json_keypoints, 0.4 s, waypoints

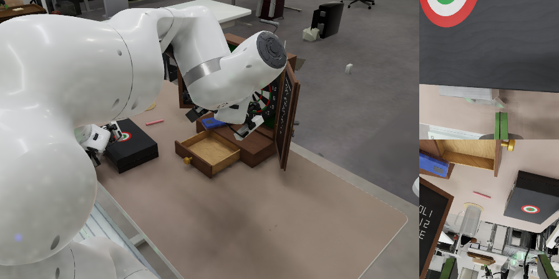R 402 -115 286, 13 71 -69, -96 -7 -26, 72. L 194 202 28, 26 40 -88, -5 -91 -42, 0. Camera -81 -697 720, 54 61 -58, 75 -66 0
{"right": {"points": [385.6, -200.8, 368.5, 445.9, -111.9, 298.0, 357.5, -118.3, 274.1]}, "left": {"points": [163.4, 154.4, 133.5, 193.9, 192.9, 23.5, 194.9, 211.3, 32.1]}}

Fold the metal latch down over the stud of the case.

{"right": {"points": [385.5, -200.7, 368.5, 446.0, -112.0, 297.9, 357.4, -118.3, 274.0]}, "left": {"points": [188.8, 151.7, 130.1, 219.2, 190.3, 20.2, 220.2, 208.4, 28.6]}}
